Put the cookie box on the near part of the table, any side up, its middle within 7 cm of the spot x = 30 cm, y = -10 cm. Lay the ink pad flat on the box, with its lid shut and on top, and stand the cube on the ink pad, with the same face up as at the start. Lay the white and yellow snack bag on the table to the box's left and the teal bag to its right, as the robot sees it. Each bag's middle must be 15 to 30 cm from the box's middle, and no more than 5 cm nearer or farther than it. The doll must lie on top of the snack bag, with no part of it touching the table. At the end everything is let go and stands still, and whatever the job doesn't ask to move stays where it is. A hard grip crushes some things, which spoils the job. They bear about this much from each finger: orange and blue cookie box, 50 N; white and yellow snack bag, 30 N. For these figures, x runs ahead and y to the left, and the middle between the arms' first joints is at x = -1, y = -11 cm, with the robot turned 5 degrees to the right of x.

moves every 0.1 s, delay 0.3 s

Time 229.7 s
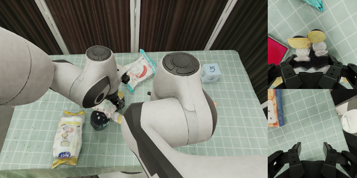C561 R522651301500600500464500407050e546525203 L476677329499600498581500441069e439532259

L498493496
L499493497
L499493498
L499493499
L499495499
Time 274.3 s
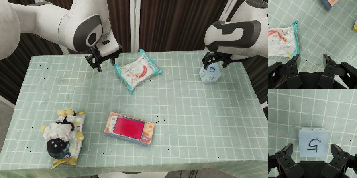C561 R597671373500600499400500491085e574550272 L471650360500600500415500448050e429534262

hold
R500503503
R500506506500501501500
R500512507501502501500
R500518508
R499524506
R499528506
R499527505
R499525503
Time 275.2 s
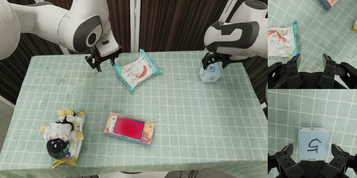C561 R597673373500600499400500492085e574551273 L471650360500600500415500448050e429534262

R499519502
R498514501
R499508501
R499504501
R499502501
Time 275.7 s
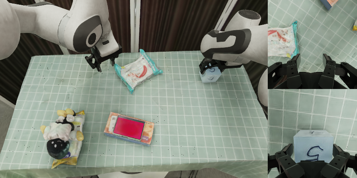C561 R597682373500600498400500492085e575555276 L471650360500600500415500447050e429534262

R499502501
R499502501
R499502501
R499502500
R498502499
R498501499
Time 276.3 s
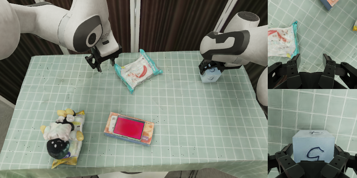C561 R597683373500600499400500492085e575556277 L471650360500600500415500447050e429534262

hold
hold
R499499500
hold
hold
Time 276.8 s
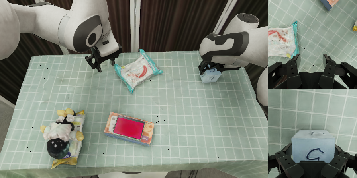C561 R597684373500600500400500493085e575556277 L471650360500600500415500447050e429534262

hold
hold
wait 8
R500499500499500500460
R500499500499500500460
R500499499499500500460
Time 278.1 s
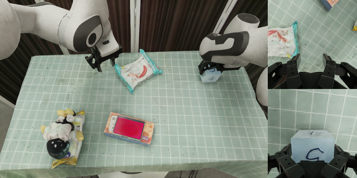C561 R597684373500600500400500493085e575556277 L471650360500600500415500447050e429534262

R499499499499500500460
R500501499499500500460
R500501499499500500460
R500501499499500500460
hold
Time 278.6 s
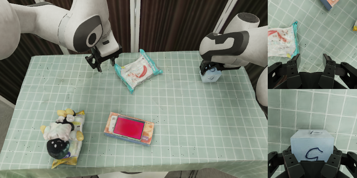C561 R597683373500600500400500493065e575555277 L471650360500600500415500447050e429534262

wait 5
R500499501
R500498501
R500495501
R501491501
R501484501
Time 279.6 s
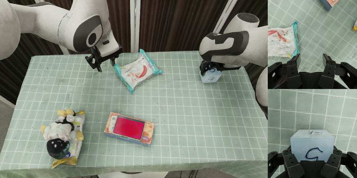C561 R597683373500600499400500493065e575555277 L471650360500600500415500447050e429534262

R501478501
R501471501
R500466500
R500468499
R500471499
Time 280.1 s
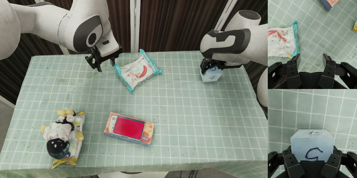C561 R597680373500600499400500493065e575554276 L471650360500600500415500447050e429534262

R500482498
R500491498
R500498498
R500500498
R500501498
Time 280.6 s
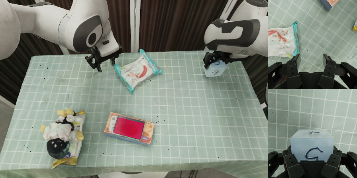C561 R597670374500600499400500493065e574550272 L471650360500600500415500447050e429534262

R500501498
R499501498
R499501498
hold
hold
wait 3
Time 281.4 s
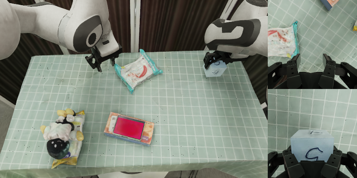C561 R597670373500600499400500493065e574550272 L471650360500600500415500447050e429534262

hold
hold
hold
hold
hold
hold
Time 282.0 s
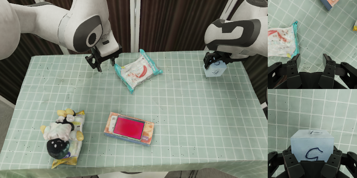C561 R597670373500600499400500493065e574549272 L471650360500600500415500447050e429534262

hold
R498495499
R496490497500498500490
R486486491500495500490
R477484484500492500490
R467486477500489500490
R461488472500487500490
R464491474500488500490
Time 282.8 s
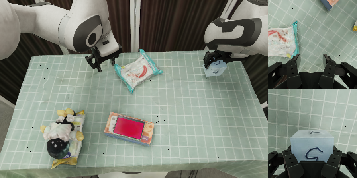C561 R595668372500600500400500491065e573547270 L471650360500600500415500447050e429534262

R463494473500488500490
R463496472500487500490
R462497471500485499490
R470497477500488499490
R470497477500488499490
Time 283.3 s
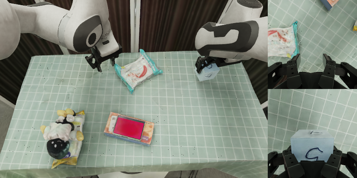C561 R582664364499600500403499477065e568540263 L471650360500600500415500447050e429534262

R469497477500487498490
R465497475501485498490
R471497480501488498490
R470497478501487498490
R469496477500486498490
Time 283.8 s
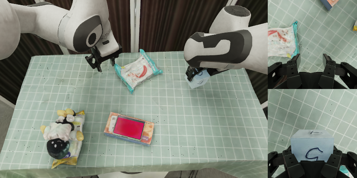C561 R570664354498600499407498462065e565536257 L471650360500600500415500447050e429534262

R465496475500485498490
R472496480500488498490
R470496480501487498490
R469496479501486498490
R465497476501485498490
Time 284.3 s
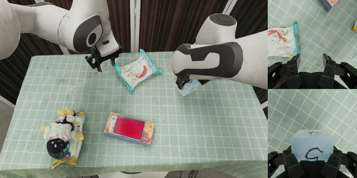C561 R557664345498600499414498449065e561532251 L471650360500600500415500447050e429534262

R471497480501488498490
R469496480501487498490
R467496479501486498490
R464496477501485498490
R470496482501488498490
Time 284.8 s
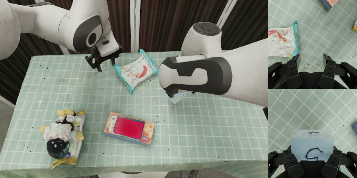C561 R545664337498600499423498437065e558530245 L471650360500600500415500447050e429534262

R469496480501487498490
R467495480501486499490
R463496477501485499490
R469496482501488499490
R467496481501488499490
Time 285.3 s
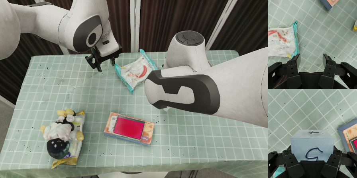C561 R533664328499600499433498425065e555528240 L471650360500600500415500447050e429534262

R466496480501487499490
R461496477501486500490
R468496482501488500490
R466496480501488500490
R465497480501487500490
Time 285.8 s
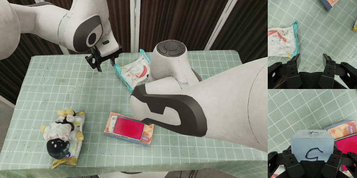C561 R521664320500600499446499416065e553527236 L471650360500600500415500447050e429534262

R463498479501487500490
R461500478501487500490
R464501480501488500490
R469502483501489500490
R478501489501492500490
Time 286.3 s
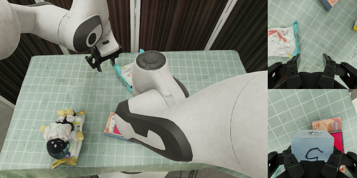C561 R509664311500600499459499409065e550526232 L471650360500600500415500447050e429534262

R483502492501493500490
R485504495501494500490
R486505496501494500490
R486505496501495500490
R486506497500495500490
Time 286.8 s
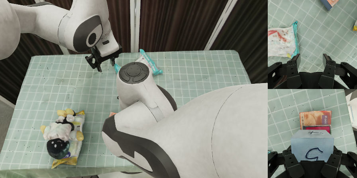C561 R500665304500600499469499405065e548526231 L471650360500600500415500447050e429534262

R487508499500496500490
R488510500500496500490
R489512501500496500490
R490511502500497500490
R491509503500497499490
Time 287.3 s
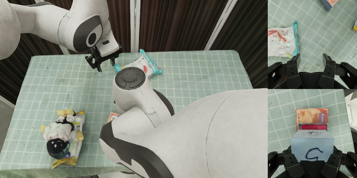C561 R498666302500600500473500404065e548526231 L471650360500600500415500447050e429534262

R492507504500497499490
R492505504500497499490
R492504505
R492503505
R492503505
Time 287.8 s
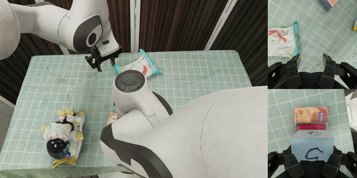C561 R498668301499600499473499404065e547526233 L471650360500600500415500447050e429534262

R493502505
R496502505
R499501503
R501501502
R502500500
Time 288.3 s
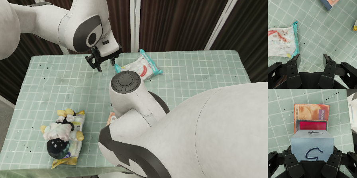C561 R495669302500600500477500403065e547527234 L471650360500600500415500447050e429534262

R502500499
R502500498
R502500498
R502500498
R502500498
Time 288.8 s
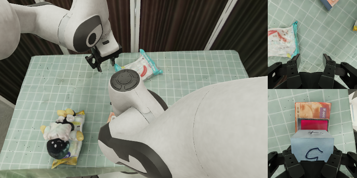C561 R495669303500600500476499403065e547527236 L471650360500600500415500447050e429534262

R502500498
R502500498
R502500498
R502500498
R502500498
R501500499
R501500499
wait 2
R501498499501500500520 L502501503
R500497499501500500520 L503502505
R500497500501500500520 L506504509499500499500
R500497500501500500514 L508506512
R501492499 L511510517497500499500
R502489497 L513513521496500498500
R503481497 L515516525495499498500
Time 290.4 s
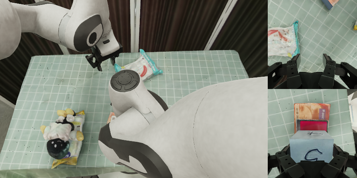C561 R495670302500600499476499403084e547527236 L472650361500600501415501447050e430534262

R503473496 L516519530495499498500
R502464500502501501500 L517521534494499499500
R502458504502502503500 L519522537494499499500
R505457517502506505500 L520522540494498499500
R509457530502510507500 L521522542494498499500
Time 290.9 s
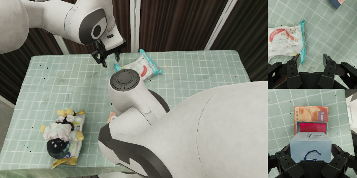C561 R497667301502600499475499403085e547527233 L476651367504600498415502448050e429539270

R516464550503517509500 L520523543494497499500
R521471566504521511500 L519523544495497500500
R523481576505525512500 L518523543495497500500
R522490582505528513500 L516523541495497500500
R518499585506529513500 L514522538496497500500
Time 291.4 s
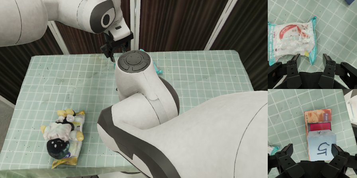C561 R501655310499600503463502407085e550525226 L484657378508599491414502449050e430551283

R516506587506530513500 L511522537496497500500
R514515585506528512500 L508522533497498501500
R514522582507527511500 L505522531497498501500
R510532570507522509500 L503522527
R508539559506517507500 L500521524
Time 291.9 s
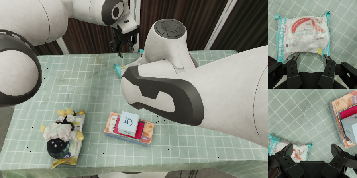C561 R513651337490599512433503426085e552527237 L492663389511598486415502448050e435567294

R503542542505511504500 L497520520499499501500
R500542531504507503500 L494518517
R496534522503504502500 L492516514
R495525517503502501500 L490514511
R495512516503501500500 L489511509500499503500
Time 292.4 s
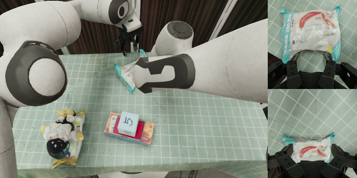C561 R519664356486597520417499444085e554535255 L496668395512598483415502447050e441578299

R496502515504501500500 L489508508500499503500
R496496514504501500500 L489506507500499503500
R497494513504500500500 L489505507500499503500
R497495512503500500500 L488505506500499503500
R498495512503500500500 L488506506500499503500
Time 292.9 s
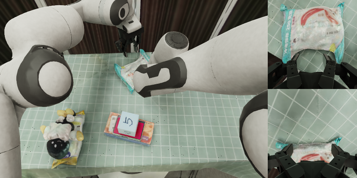C561 R518674358485597520416498446085e554540263 L497671397513598483415502447050e442583300

R498496510 L491506506
R499499507 L495504504
R499501504 L499502502
R499502501
R500502500 L502498499
